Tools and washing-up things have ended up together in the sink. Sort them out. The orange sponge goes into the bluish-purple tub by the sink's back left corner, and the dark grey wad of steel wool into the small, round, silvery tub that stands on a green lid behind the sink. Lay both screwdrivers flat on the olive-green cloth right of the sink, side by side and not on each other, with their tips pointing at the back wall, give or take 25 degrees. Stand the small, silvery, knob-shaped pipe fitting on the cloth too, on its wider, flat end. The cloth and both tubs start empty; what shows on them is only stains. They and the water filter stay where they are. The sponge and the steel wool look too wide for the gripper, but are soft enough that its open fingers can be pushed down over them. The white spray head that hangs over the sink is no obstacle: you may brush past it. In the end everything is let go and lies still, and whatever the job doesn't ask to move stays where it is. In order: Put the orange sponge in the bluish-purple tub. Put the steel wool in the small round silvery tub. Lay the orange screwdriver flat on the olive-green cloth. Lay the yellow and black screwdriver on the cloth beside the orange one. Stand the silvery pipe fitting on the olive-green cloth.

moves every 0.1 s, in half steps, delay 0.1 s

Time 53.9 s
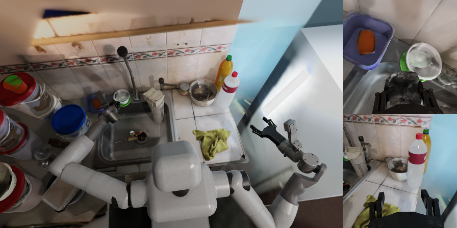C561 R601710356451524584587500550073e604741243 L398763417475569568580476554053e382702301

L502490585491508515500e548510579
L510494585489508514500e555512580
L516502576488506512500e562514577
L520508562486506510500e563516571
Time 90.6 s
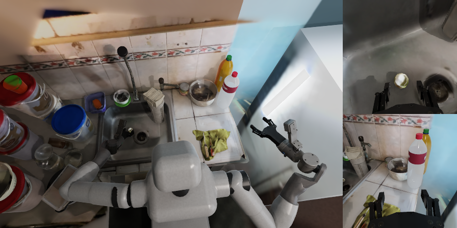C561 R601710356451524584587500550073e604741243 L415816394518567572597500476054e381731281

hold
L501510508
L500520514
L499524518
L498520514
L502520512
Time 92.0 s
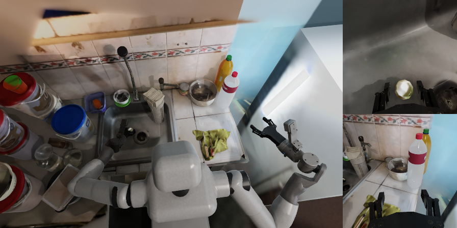C561 R601710356451524584587500550073e604741243 L416826399518567572597500476054e386737286

L502502500498500500492
L502502500500500500484
L500502500500500500484
L500502500500500500484
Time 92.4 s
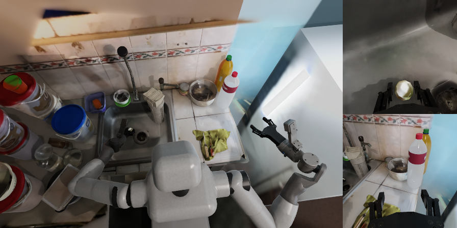C561 R601710356451524584587500550073e604741243 L416826400518567572597500476039e386738286

L500502500500500500487
L500502500500500500489
L500502498500500500492
L500500498500500500492
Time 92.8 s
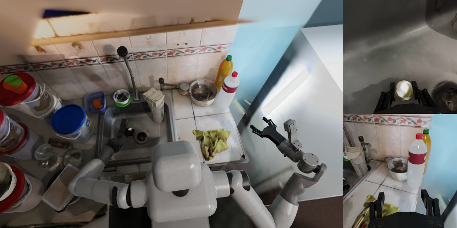C561 R601710356451524584587500550073e604741243 L416826400518567572597500476033e386738286

L499490496
L499478494
L499470494
L499466496
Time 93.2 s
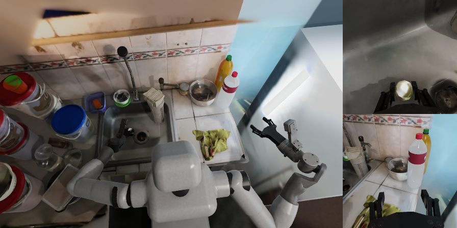C561 R601710356451524584587500550073e604741243 L416824398518567572597500476033e385736285

L498466498
L498468498
L500478502
L497488504
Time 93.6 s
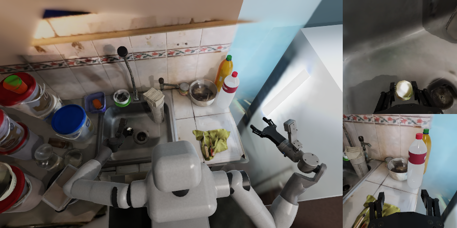C561 R601710356451524584587500550073e604741243 L415819397518567572597500476033e383733284

L499492504
L499492504
L499494504
L499494504
L500494502
L500496502
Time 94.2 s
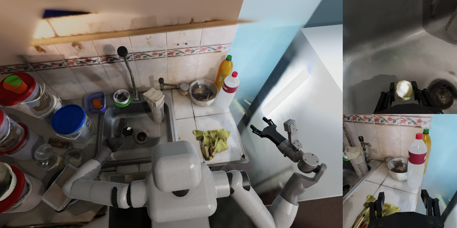C561 R601710356451524584587500550073e604741243 L415818397518567572597500476033e383733283

hold
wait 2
L546486504501508494490e504508503
L655446508503528482490e514526511
L774388499507550471490e530550517
